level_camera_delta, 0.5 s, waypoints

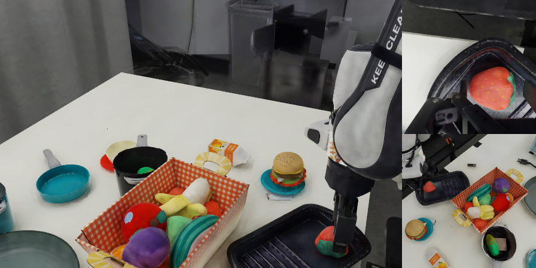R 248 515 504, 3 100 -5, -30 -4 -95, 70. Camera 556, 0 52 86, 100 0 0

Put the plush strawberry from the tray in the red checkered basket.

R496520504502497501501
